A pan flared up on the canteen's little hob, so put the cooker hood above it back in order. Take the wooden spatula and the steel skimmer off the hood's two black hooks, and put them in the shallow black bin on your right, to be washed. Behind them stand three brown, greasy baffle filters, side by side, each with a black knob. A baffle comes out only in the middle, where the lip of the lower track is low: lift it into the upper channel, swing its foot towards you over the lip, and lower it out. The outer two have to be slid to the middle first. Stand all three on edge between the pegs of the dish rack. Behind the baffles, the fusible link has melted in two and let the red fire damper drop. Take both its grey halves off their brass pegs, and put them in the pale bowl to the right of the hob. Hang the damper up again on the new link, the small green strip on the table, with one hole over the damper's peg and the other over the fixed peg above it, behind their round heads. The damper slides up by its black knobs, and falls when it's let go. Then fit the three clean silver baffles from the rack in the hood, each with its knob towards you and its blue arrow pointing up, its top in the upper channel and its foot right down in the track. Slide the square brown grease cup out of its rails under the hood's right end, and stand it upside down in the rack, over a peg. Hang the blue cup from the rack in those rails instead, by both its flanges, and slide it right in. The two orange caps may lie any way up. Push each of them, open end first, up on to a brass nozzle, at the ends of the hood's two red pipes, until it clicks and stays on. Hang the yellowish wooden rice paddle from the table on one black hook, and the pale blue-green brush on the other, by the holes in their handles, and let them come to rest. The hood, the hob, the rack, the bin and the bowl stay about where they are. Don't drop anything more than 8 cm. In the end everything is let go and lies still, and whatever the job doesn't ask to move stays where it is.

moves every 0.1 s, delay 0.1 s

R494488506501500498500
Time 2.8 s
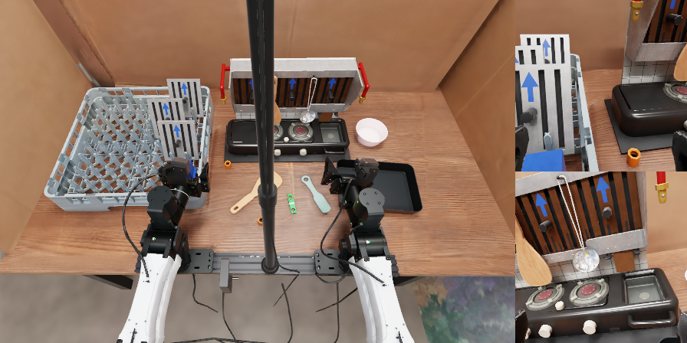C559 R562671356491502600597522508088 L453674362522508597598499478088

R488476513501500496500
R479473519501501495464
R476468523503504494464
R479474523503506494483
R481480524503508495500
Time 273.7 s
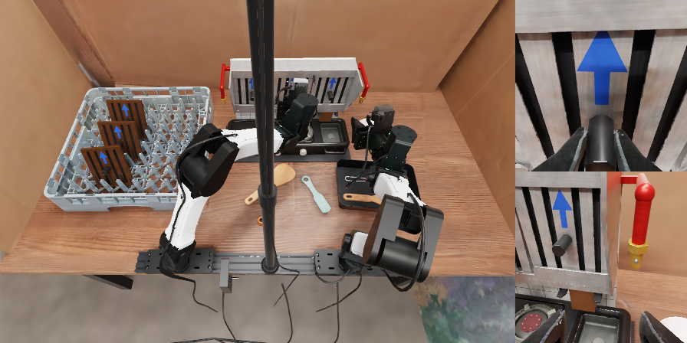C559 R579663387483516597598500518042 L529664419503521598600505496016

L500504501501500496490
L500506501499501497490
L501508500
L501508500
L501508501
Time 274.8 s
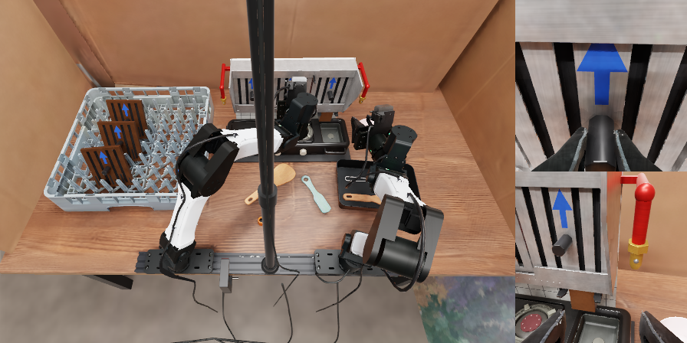C559 R579663387483516597598500518042 L529663420503520598600500497016

L500505499
L501503499
L501502499
hold
hold
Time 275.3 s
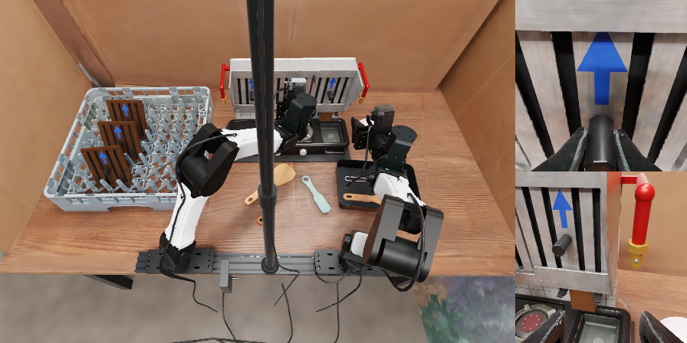C559 R579663387483516597598500518042 L529664420503521598600500496016

hold
R495512506499502501528 L501506499499500502528
R489524514498503502528 L501510499498500502528
R490528512496504503513 L501510499498500502520
R489539507494506503500 L501510499
R487541505495507502500 L501510499
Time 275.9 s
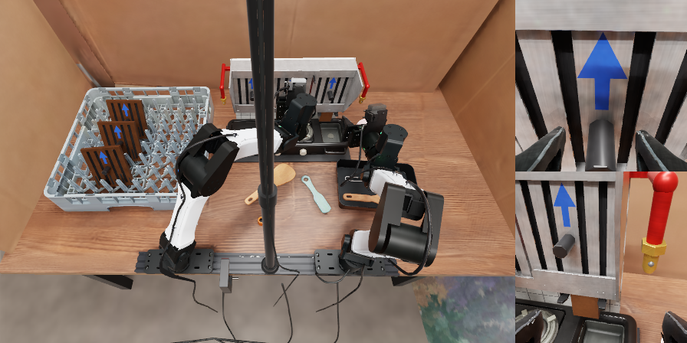C559 R576666392483514598599500517069 L529664420503521598600501496043

R485547505494508501500 L501510499
R487551505493509501500 L501510490
R488550505494510501500 L501510480498500503500
R488551505494511501500 L500507474
R487548510495512501500 L501487465502499499500
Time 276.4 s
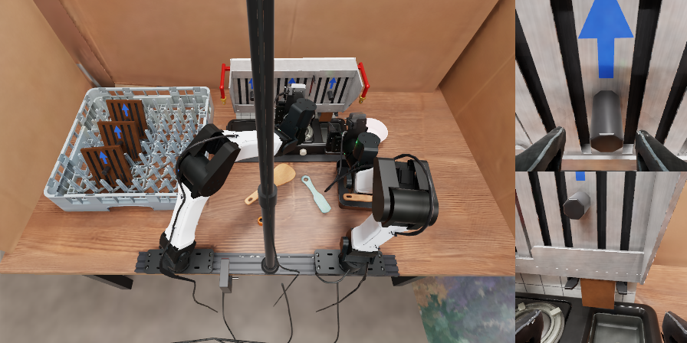C559 R567680397489515598599500512069 L528670417503525597600505496043

R487543516497512501500 L498469461505498495500
R493531514498510501500 L496461469506498493500
R502518520499509501500 L481468477506503493539
R508509524500507501500 L467482483504509494539
R506508523500504500500 L467490485502512497517
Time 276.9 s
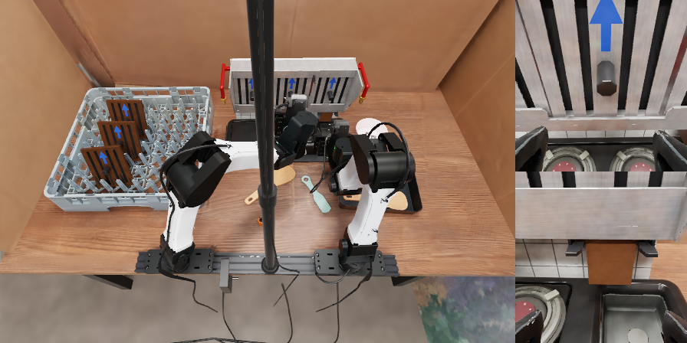C559 R562694402497518598600500503069 L527666405505523597600503494064

R504509521 L468491488502516498500
R502509521 L471492486503520498500
R501508521 L474494486504520498500
R502508519 L475494484505522499500
R502507517 L476496481505523499500
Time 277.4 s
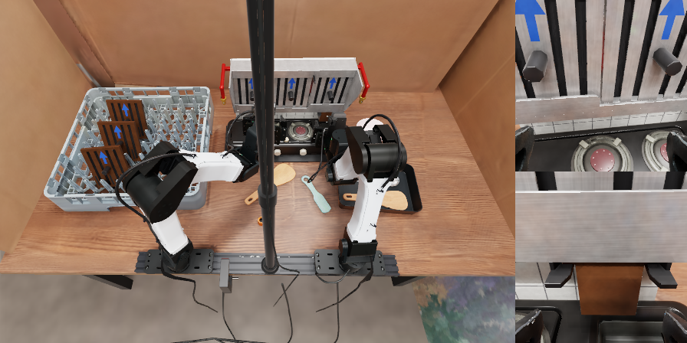C559 R563695412499516599600501501069 L510667400520520596598498480081

R503507515 L477497480506523499500
R503506514 L479496479507523498500
R503507514 L478497477507524499500
R503506514 L480498477506524499500
R504506514498500499500 L480495477507525498500
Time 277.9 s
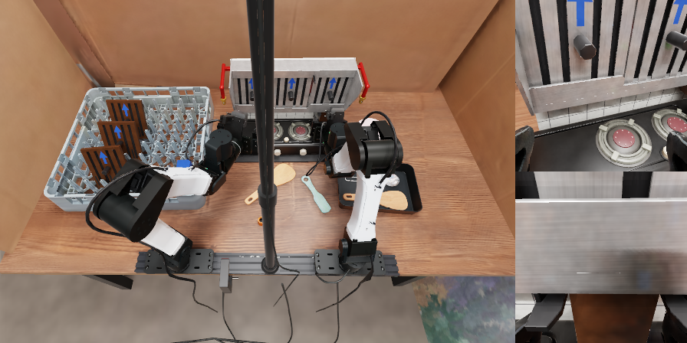C559 R562696420499516599600501501069 L493670395541515590591495459081

R504506515 L480496476507526498500
R504504515 L481497476507526498500
R503501511 L483498472506527498500
R503499507 L484499469505527498500
R503497505 L486500467505526499500
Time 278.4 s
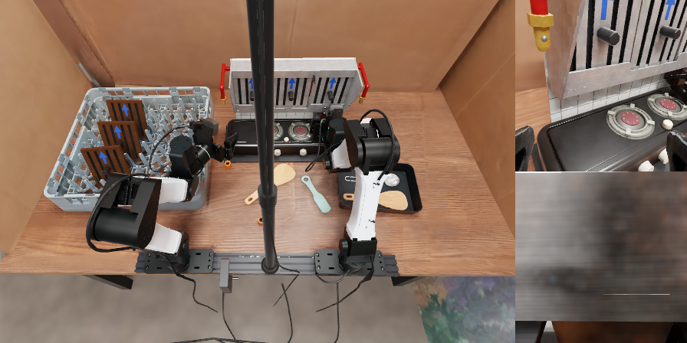C559 R563698424499519598600501501069 L477672390559509580581493441081

R503497504 L494497471506523499500
R503498502 L500495471506521500500
R503498501 L501497472506518501500
R503498499 L500497474506515502500
R503499498 L501496477506513502500
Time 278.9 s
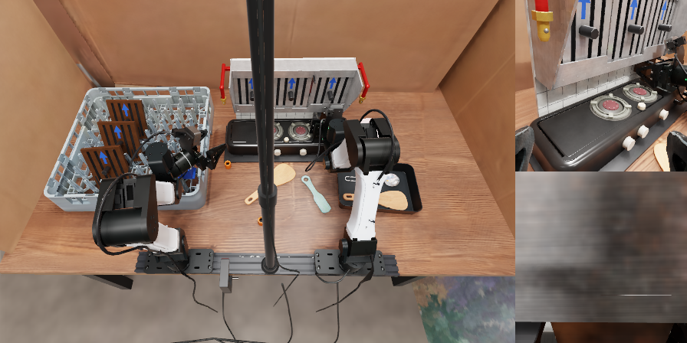C559 R563698424499519598600501501069 L471672382574504567567493426081

R503499497 L501494481506511502500
R503499497500500499500 L501493483507509502500
R503500496 L500492485507508502500
R503499495 L500493485506507502500
R503500494 L499493486506506502500
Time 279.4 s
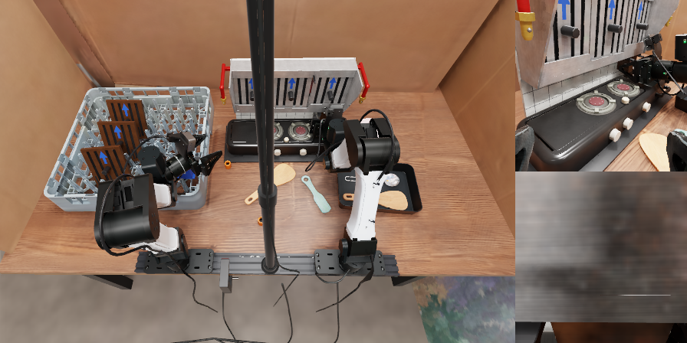C559 R563698424499519598600501501069 L470672377580502560560495420081

R503500494 L499493487506506503500
R503500494 L500495491506505502500
R503500494 L502495493505504502500
R503500494 L502498495503503502500
R502501495 L501500497
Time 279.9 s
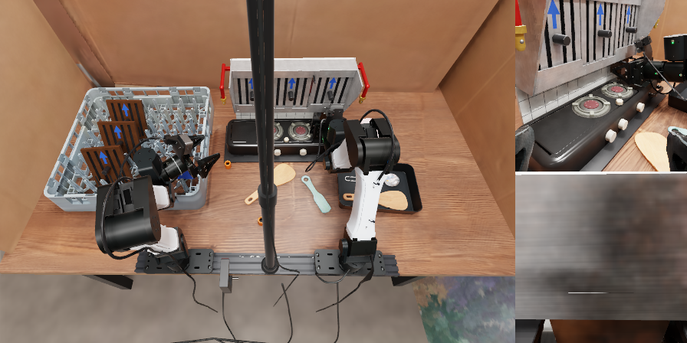C559 R563698424499519598600500500069 L469670374582500557557499418081

R501499497 L501498497503501501500
R500497499 L500496497504501502500
R500496499 L500498498
R499496500
R499497500
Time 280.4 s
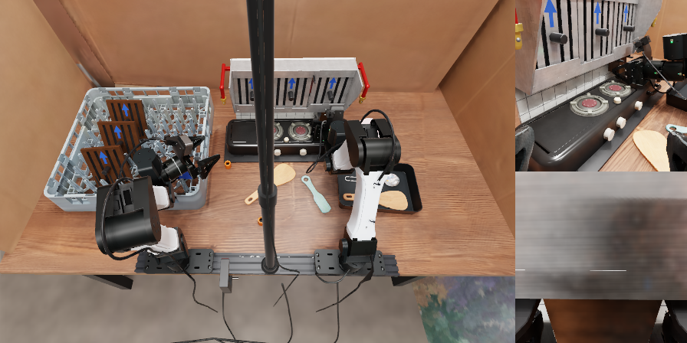C559 R564699422500520598600500500069 L469670373583501556556500417081

hold
hold
hold
hold
hold
R500500500500500500461
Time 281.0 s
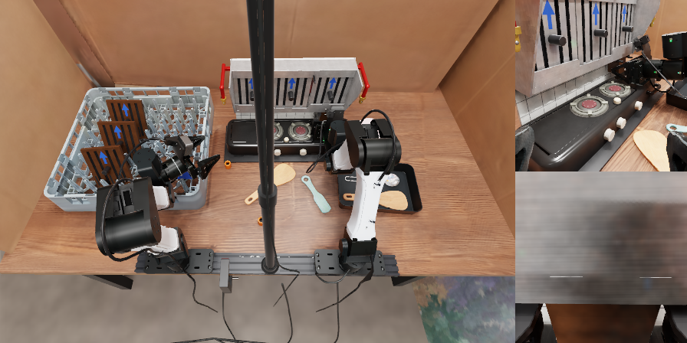C559 R564698422500519598600500500069 L469670373583500556556501417081

R500500500499500500461
R500500500500500500481
R500500500500500500487
R500500500499500500487
R500500500499500500487
hold
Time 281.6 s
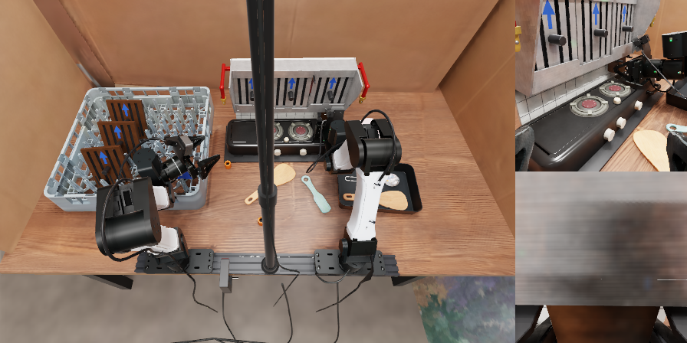C559 R564698422500519598600500501044 L469670373583500556556501417081

hold
hold
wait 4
R499498498501500500490
R499497495
R498497494502500500490
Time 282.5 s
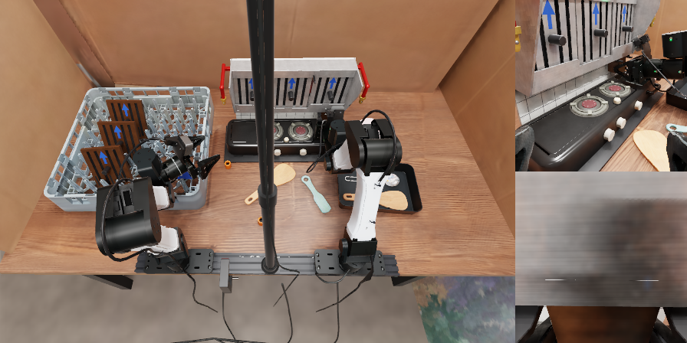C559 R564698422500520598600500501044 L469670373583500556556501417081

R498497493
R497498492
R497497492
R498497492
R498497492
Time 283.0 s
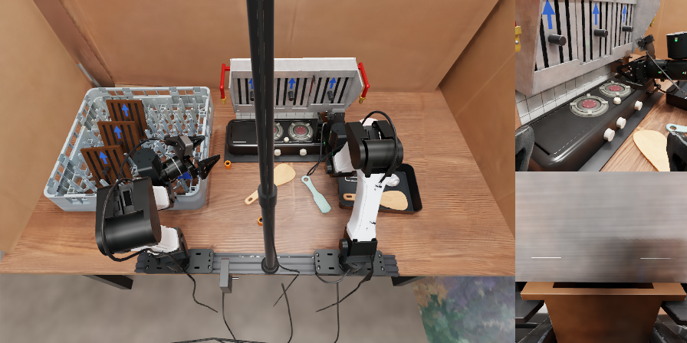C559 R564698419500519598600500500044 L469670373583500556556501417081

R497498493
R496497492
R496497492
R496497492
R495497492
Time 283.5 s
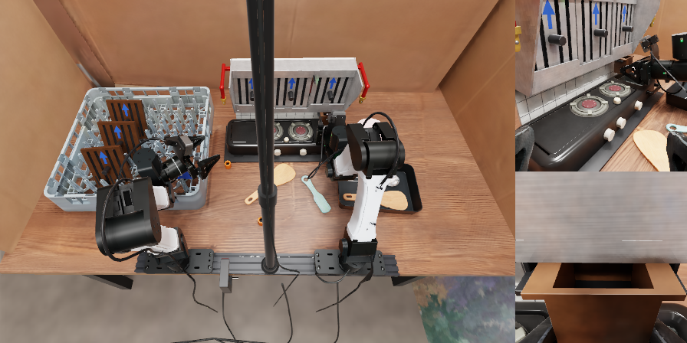C559 R564698416500520598600500500044 L469670373583500556556501417081

R495497491
R496497493
R496497493
R496497492501501501490
R496497492
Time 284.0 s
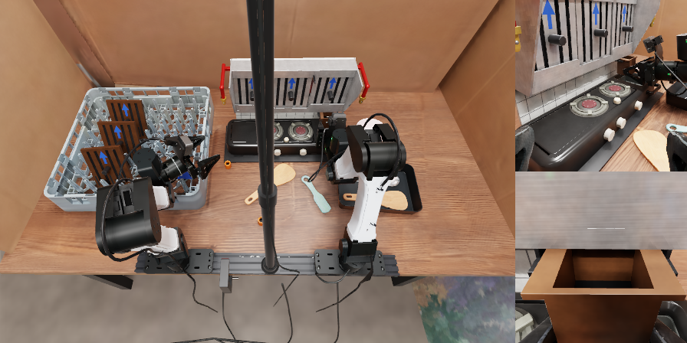C559 R564698413499520598600500501044 L469670373583500556556501417081

R497497492
R498497492
R498497493
R498497493
R498497492
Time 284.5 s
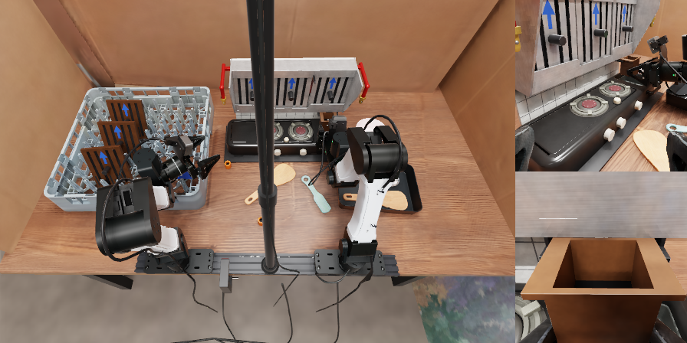C559 R564698410499520598600500501044 L469670373583500556556501417081

R498499492
R497500492
R498500491
R498500492
R499501493
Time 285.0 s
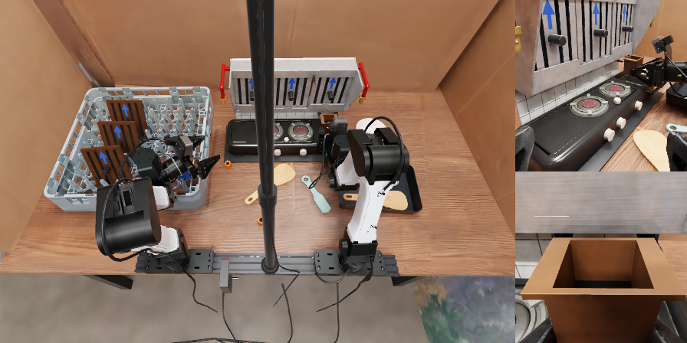C559 R563697407499519598600500501044 L469670373583500556556501417081

R501502493
R502503492499501500490
R502503493
R502501496
R500503498
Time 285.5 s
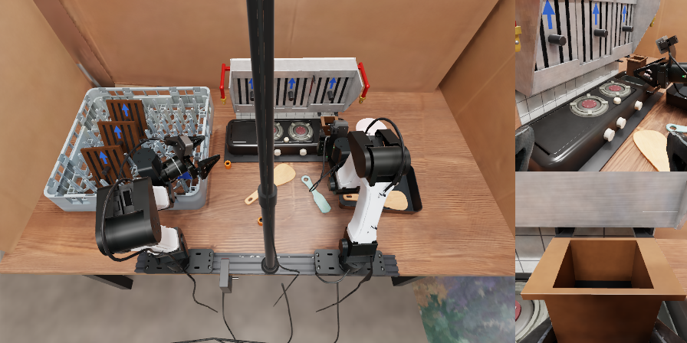C559 R564697404499519598600500501044 L469670373583500556556501417081

R500503498
R500502498
R500502498
hold
hold
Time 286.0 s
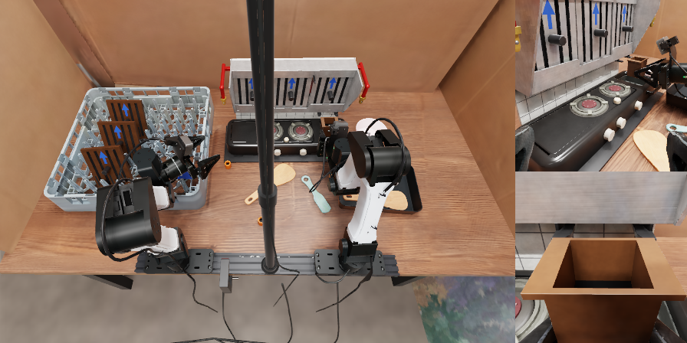C559 R564697404499520598600500501044 L469670373583500556556501417081

hold
R501502500
R501502500
R501502500
R501502500
R501502500
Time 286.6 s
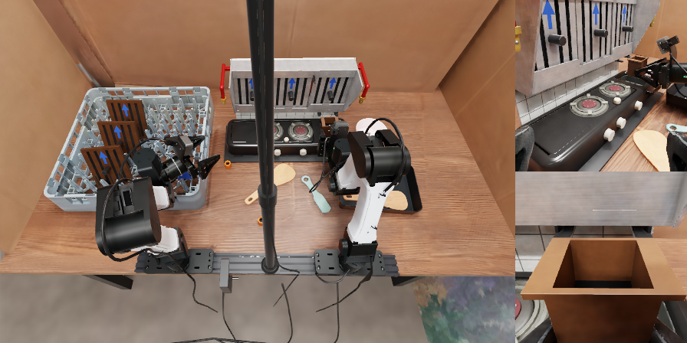C559 R564697404500519598600500501044 L469670373583500556556501417081

R501502500
R500502500
R500502500
R500502500
R500502500
R500502500
R500502500
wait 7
R500491491
R500482483499500500490
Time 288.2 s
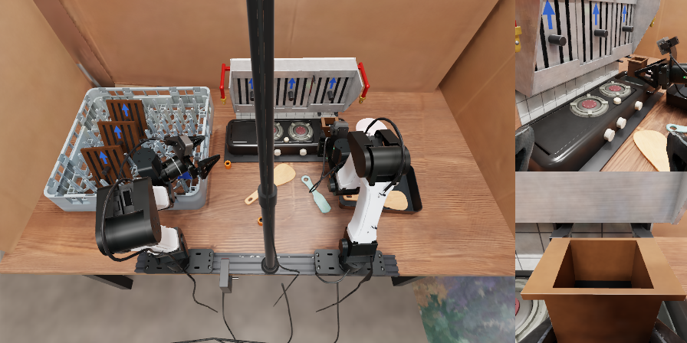C559 R564698403500520598600500500044 L469670373583500556556501417081

R488472479499497507490
R477460482502494515490
R478470488502494513490
R472475495501493517490
R465477499500492520490
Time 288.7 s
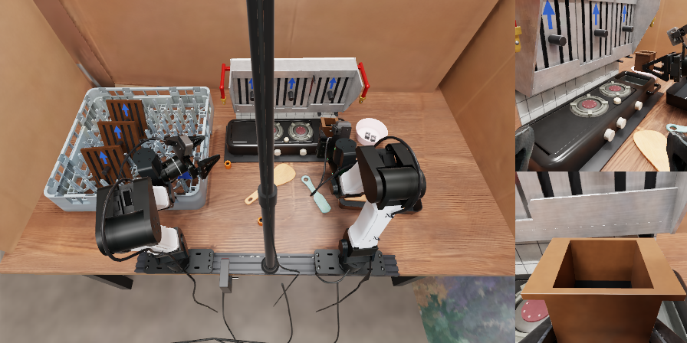C559 R560691397496523597600509502044 L469670373583500556556501417081

R469477501502493517490
R467473501502493519490
R464475500500492522490
R456473497499490525490
R453472496498490527490
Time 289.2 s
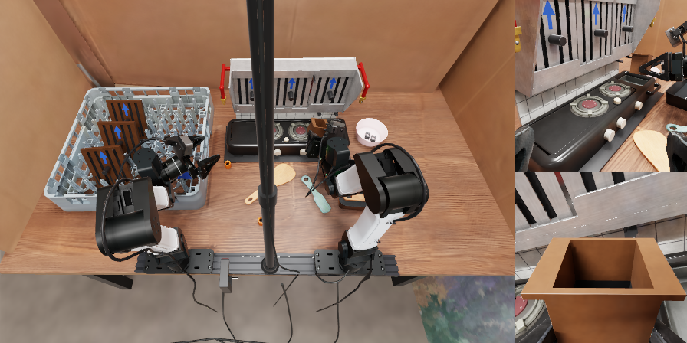C559 R551690395486526596596529507044 L469670373583500556556501417081

R452473494497490527490
R452472493496490528490
R452473493495490527490
R451474492494490527490
R450473493495490528490
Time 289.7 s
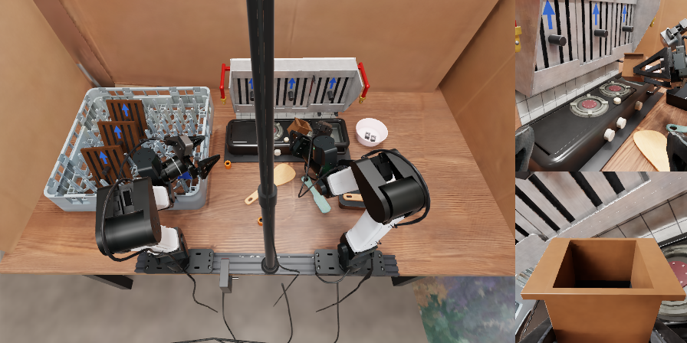C559 R534686392468526591581557512044 L469670373583500556556501417081

R450472493495490528490
R450472493495491528490
R450475493494491527490
R451478493493490527490
R453477494493491527490
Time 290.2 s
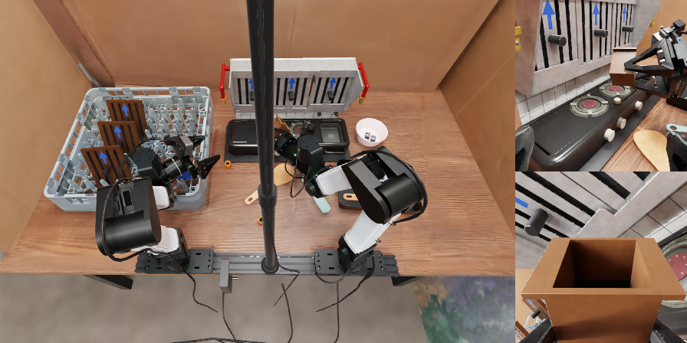C559 R514679389450517585553583515044 L469670373583500556556501417081

R454478492492490526490
R455479491491490526490
R456479489490489525490
R456480486489489524490
R461482482488489522490 L511498510
